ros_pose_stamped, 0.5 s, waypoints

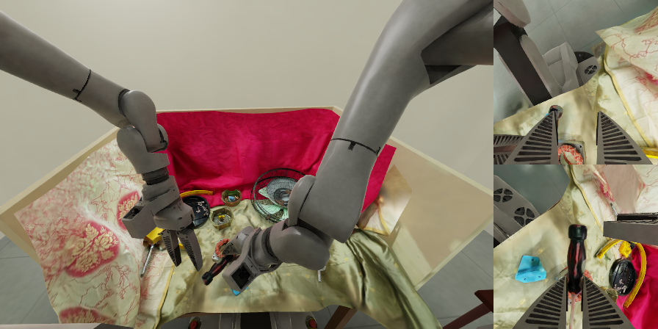R 185 76 94, 37 46 -81, 52 62 59, 23. L 149 184 130, -30 -21 -93, 33 89 -31, 65. Base. Camera -118 25 614, 84 0 -54, -1 -100 0
right_pose: {position: {x: 0.1853, y: 0.0758, z: 0.0936}, orientation: {x: 0.322, y: 0.894, z: 0.293, w: 0.103}}
right_gripper: {position: 0.0234}
left_pose: {position: {x: 0.1493, y: 0.1839, z: 0.1298}, orientation: {x: -0.192, y: -0.963, z: 0.136, w: 0.130}}
left_gripper: {position: 0.0654}
base: {forward: 0.0000, left: 0.0000, turn_left: 0.000}

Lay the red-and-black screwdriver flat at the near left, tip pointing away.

right_pose: {position: {x: 0.1619, y: 0.1061, z: 0.0964}, orientation: {x: 0.178, y: 0.909, z: 0.370, w: 0.073}}
right_gripper: {position: 0.0131}
left_pose: {position: {x: 0.1495, y: 0.1837, z: 0.1298}, orientation: {x: -0.192, y: -0.963, z: 0.136, w: 0.130}}
left_gripper: {position: 0.0666}
